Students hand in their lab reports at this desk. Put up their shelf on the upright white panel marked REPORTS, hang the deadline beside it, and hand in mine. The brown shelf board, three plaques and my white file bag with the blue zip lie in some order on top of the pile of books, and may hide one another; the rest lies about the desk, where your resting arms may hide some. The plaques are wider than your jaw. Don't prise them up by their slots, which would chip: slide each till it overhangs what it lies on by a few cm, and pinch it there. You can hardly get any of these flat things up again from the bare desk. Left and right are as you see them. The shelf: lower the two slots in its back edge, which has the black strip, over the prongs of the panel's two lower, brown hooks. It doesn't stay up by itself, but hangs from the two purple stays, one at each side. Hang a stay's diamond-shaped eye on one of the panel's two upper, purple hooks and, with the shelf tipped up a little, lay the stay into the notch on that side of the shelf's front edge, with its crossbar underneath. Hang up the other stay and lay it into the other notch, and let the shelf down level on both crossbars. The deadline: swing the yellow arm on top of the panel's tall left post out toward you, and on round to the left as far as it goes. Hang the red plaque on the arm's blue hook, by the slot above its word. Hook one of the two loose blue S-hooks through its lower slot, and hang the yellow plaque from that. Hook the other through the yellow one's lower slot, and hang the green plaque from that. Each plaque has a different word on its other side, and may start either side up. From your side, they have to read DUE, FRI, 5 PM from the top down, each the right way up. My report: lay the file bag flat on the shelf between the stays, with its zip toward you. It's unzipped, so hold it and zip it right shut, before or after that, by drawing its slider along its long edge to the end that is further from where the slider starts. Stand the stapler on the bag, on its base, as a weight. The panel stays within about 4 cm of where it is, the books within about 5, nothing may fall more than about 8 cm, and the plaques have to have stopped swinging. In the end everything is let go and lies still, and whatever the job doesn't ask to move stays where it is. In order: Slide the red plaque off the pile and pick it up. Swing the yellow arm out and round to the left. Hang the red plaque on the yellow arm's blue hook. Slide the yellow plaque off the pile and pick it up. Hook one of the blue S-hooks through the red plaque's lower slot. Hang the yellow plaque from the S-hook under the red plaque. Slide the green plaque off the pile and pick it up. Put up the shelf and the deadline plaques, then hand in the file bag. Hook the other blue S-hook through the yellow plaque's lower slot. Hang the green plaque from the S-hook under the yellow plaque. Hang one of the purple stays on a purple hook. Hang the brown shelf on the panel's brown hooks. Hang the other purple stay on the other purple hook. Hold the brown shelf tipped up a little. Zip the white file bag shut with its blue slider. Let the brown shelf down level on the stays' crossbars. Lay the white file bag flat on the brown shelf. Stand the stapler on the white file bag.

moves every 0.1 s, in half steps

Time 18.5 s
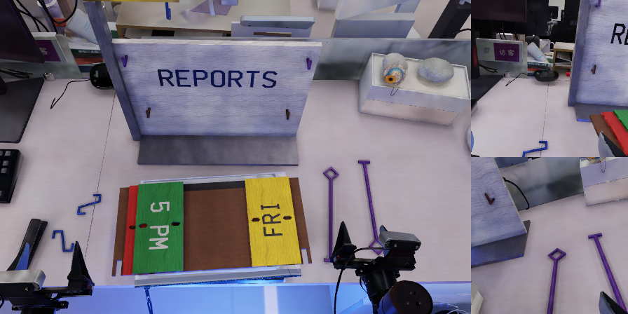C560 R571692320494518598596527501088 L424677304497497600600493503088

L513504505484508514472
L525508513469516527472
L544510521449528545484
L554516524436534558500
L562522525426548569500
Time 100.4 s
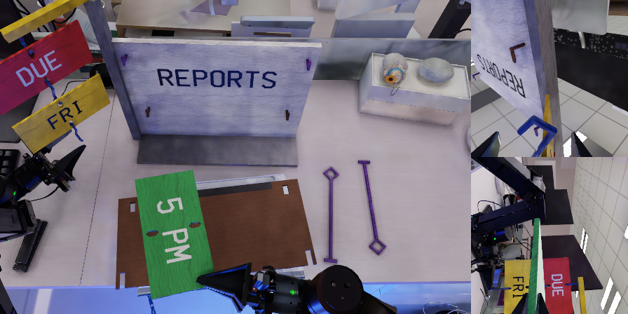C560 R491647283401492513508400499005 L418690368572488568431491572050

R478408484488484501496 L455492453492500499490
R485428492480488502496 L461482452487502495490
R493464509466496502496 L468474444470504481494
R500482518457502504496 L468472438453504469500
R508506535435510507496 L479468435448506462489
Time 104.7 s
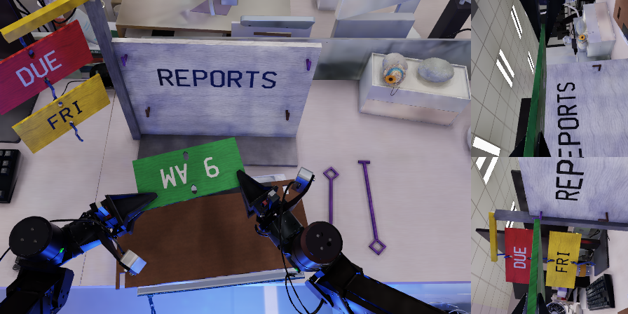C560 R507659332439491579500599512005 L472660321586494550500599512005

hold
hold
hold
hold
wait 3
R500502500500500500526
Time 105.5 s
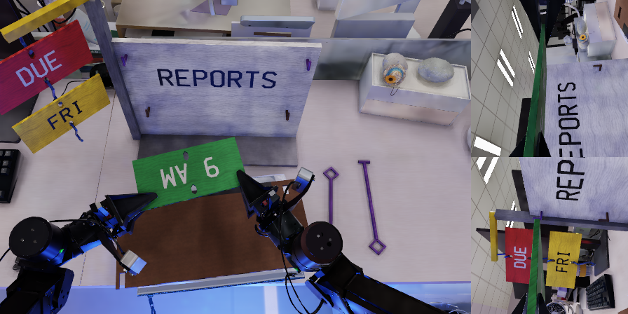C560 R507659332439490579500599512008 L472660321586493550500599513005

R500502500500500500526
R500502500500500500519
hold
R516504478 L478516514479496492496
R535506453502500502500 L455530525461490486496
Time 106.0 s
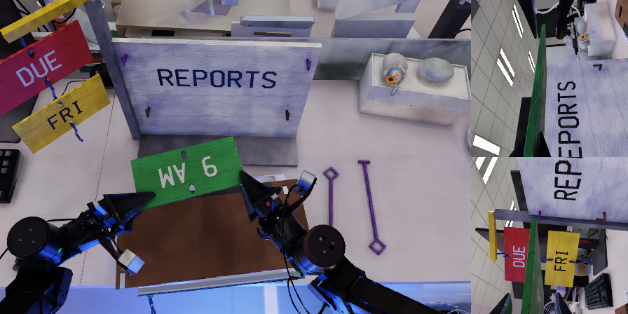C560 R509660329439491579500599512029 L469661322585494552502600508005

R541508454498500502505 L425548542438484475496
R538512466492502501505 L410558549425482468496
R540524486478510502500 L400564554416482461496
R546534503464516500500 L398560554414480457496
R565552515441526502500 L398562554415478451496
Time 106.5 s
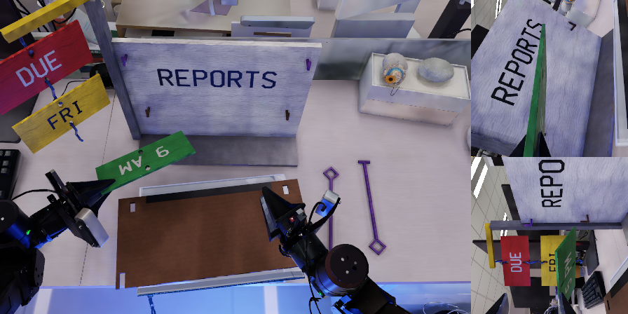C560 R519664324445501584498600497033 L447674334575507566530585456005

R584564521425532502500 L400562552415478447496
R604580525409546508500 L400562552418476443496
R612592522398556511500 L398560550420474441496
R615596518396566517500 L409556545428474444496
R615594514399572521500 L420550538433476447496
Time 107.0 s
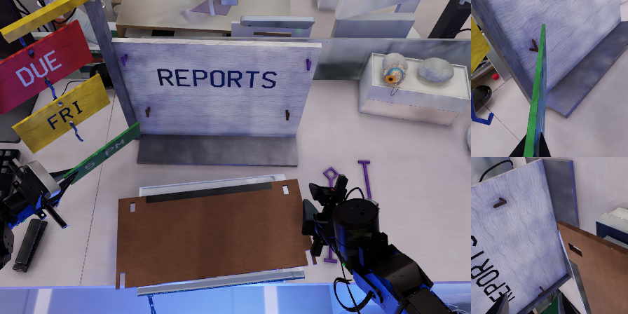C560 R545679332479558578475574438033 L422688347564521574568528433005

R614588510405580524500 L443536528448484458496
R610582508411584523500 L458528520461488468496
R606576507417590521500 L481514506478496480496
R604574505419594520500 L496506498491500489496
R600570503422596516500 L504498496496502496496
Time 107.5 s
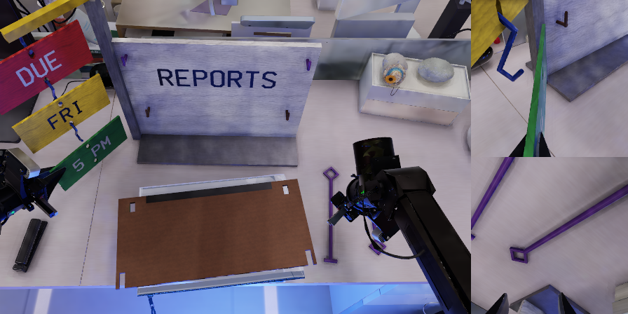C560 R571697338506596528421522443033 L415693351562527574577502436005

R599566500424596514500 L504496496
R585556497432588511500 L504498496
R571546493441578508500 L504496496
R549532489453560505500 L504496498
R534522487463544504500 L502496498
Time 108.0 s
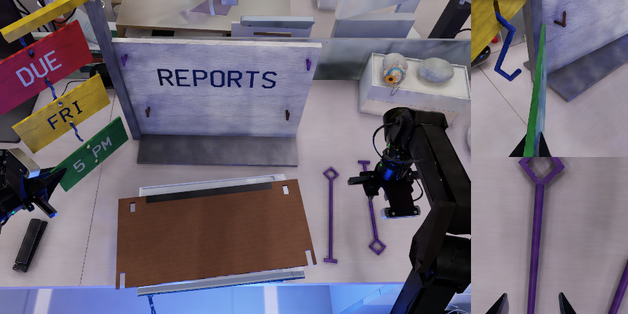C560 R590710342502598482400501494033 L415693351562527573576501435005

R514508483477524504500
R500500484488512503500
R494494485494504503500
R495496489496502504500
R495496489
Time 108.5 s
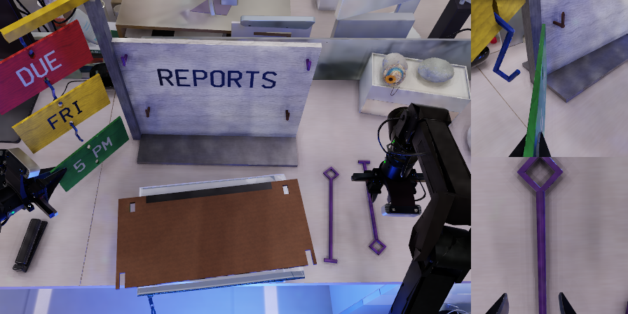C560 R591711341500597477400500502033 L415693351563527573576500435005

R495496489
R497496492
R499498494
hold
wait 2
R499528488 L491496507500504500496
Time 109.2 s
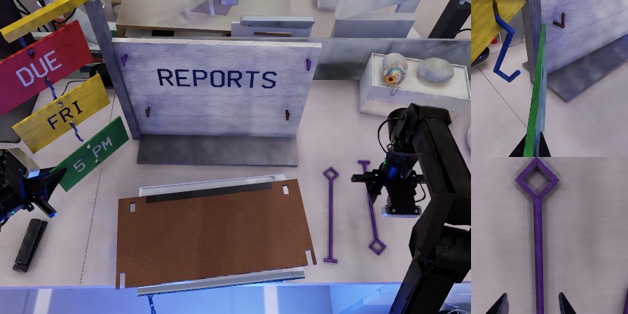C560 R591711340499597475400499502033 L415692351563526573576500435005

R498556480 L483494512500506500496
R500562484 L478498516498506500496
R501550494 L481508512494508497496
R502536500 L485510512496508498496
R502528502 L487510511498508500496
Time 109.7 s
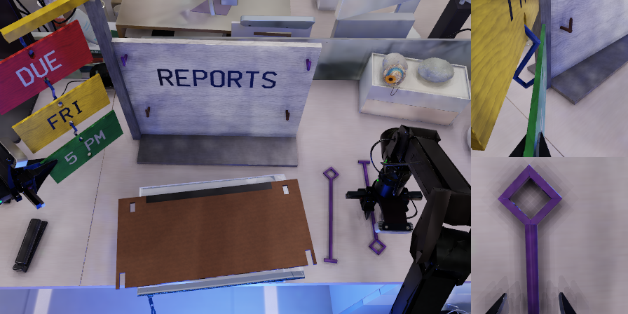C560 R590723335499597474400499502033 L410690355567526570572500431005

R502516504 L489514511498506500496
R502508502 L489516511
R502504502500500500466 L489520511498504500496
R502504502500500500466 L491520511
R500502502500500500479 L495514506
